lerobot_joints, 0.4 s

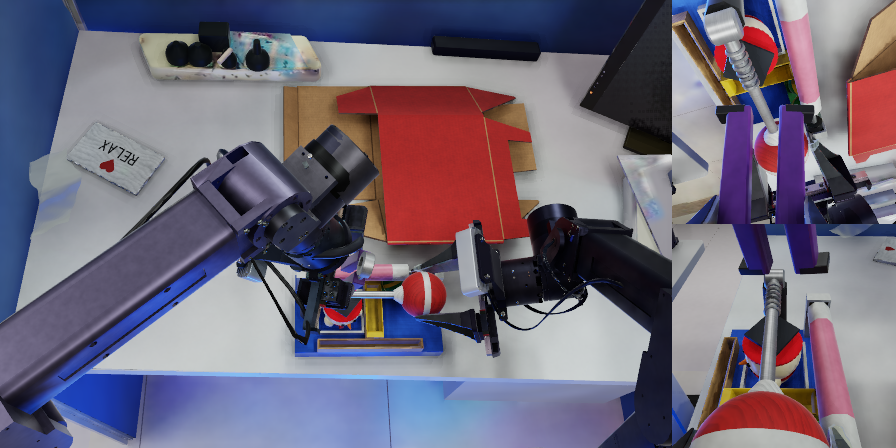R joints -2 104 54 -49 -69 -99, 273 -153 101, -3 94 -34, 100 2 -1, 60. L joints -50 112 111 -69 11 -128, 269 -53 197, 7 -40 -91, 97 -19 16, 40. Camera 6 4 868, 43 -5 -90, -1 -100 5
{"right_j1.pos": -1.7, "right_j2.pos": 103.9, "right_j3.pos": 54.1, "right_j4.pos": -49.3, "right_j5.pos": -69.1, "right_j6.pos": -99.4, "right_grip.pos": 68, "left_j1.pos": -49.8, "left_j2.pos": 111.8, "left_j3.pos": 111.0, "left_j4.pos": -69.1, "left_j5.pos": 10.7, "left_j6.pos": -127.9, "left_grip.pos": 46}

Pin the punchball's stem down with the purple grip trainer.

{"right_j1.pos": -1.7, "right_j2.pos": 103.9, "right_j3.pos": 54.1, "right_j4.pos": -49.5, "right_j5.pos": -69.1, "right_j6.pos": -99.7, "right_grip.pos": 56, "left_j1.pos": -49.1, "left_j2.pos": 111.6, "left_j3.pos": 107.2, "left_j4.pos": -61.2, "left_j5.pos": 17.4, "left_j6.pos": -137.7, "left_grip.pos": 30}
